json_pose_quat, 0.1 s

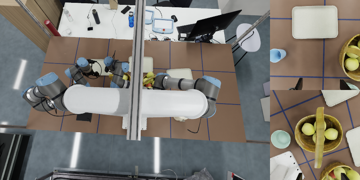R 331 145 318, -6 -25 -97, 93 -36 4, 87. L 340 434 289, 0 1 -100, -1 -100 -1, 87. Camera -171 -12 1587, 29 2 -96, 5 -100 0
{"right": {"position": [0.331, 0.145, 0.318], "rotation": [0.089, 0.819, 0.558, -0.097], "gripper": 0.087}, "left": {"position": [0.340, 0.434, 0.289], "rotation": [0.003, -1.000, 0.006, -0.001], "gripper": 0.087}}

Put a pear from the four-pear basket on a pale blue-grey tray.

{"right": {"position": [0.330, 0.142, 0.307], "rotation": [0.090, 0.820, 0.557, -0.097], "gripper": 0.060}}
